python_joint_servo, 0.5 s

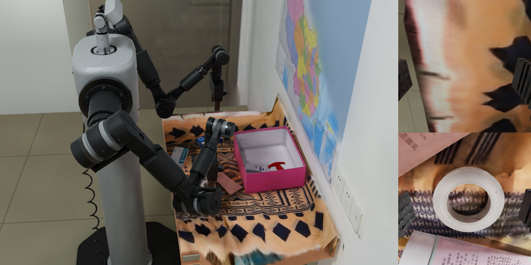R joints -57 91 38 -90 27 110 57, 370 -64 32, 0 0 -100, 0 -100 0, 80. L joints -114 -106 87 -106 20 129 8, 477 436 101, -1 0 -100, 2 -100 0, 80. Camera 125 -1554 1310, 11 82 -56, 99 -13 0
right.servo_j([-0.991, 1.590, 0.668, -1.567, 0.473, 1.928, 0.998])
right.gripper.move(0.080)
left.servo_j([-1.982, -1.847, 1.523, -1.843, 0.351, 2.243, 0.134])
left.gripper.move(0.080)

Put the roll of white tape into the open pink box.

right.servo_j([-1.004, 1.587, 0.661, -1.545, 0.464, 1.899, 0.990])
right.gripper.move(0.040)
